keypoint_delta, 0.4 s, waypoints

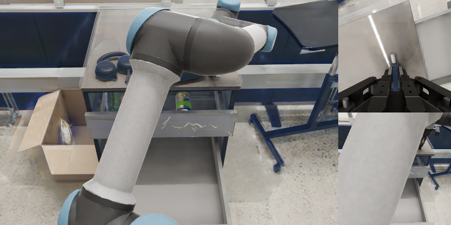R 167 801 1061, -10 99 2, -28 -1 -96, 9. Camera 829, 0 69 72, 100 0 0

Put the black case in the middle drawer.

R492435502501501491505501508
